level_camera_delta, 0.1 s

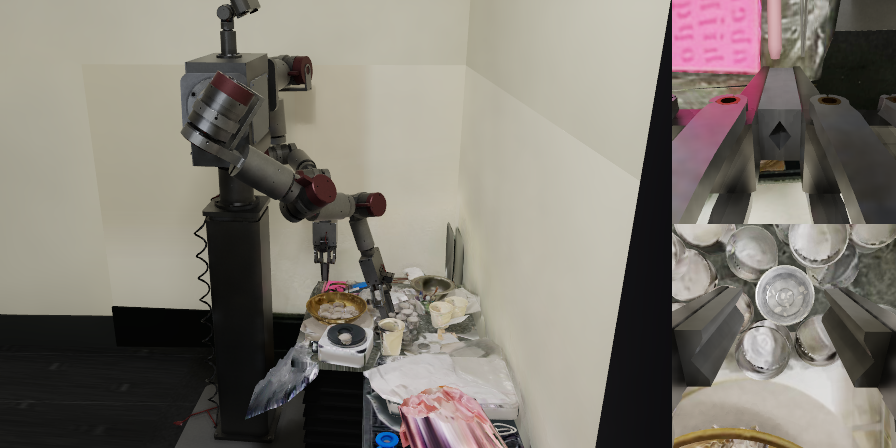R 154 895 1680, 31 95 -4, -29 5 -96, 45. L -38 934 2033, -1 100 -5, -99 0 13, 0. Camera 955, 0 34 94, 100 0 0

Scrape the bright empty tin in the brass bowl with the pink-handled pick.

R501504500500500500501 L503502496
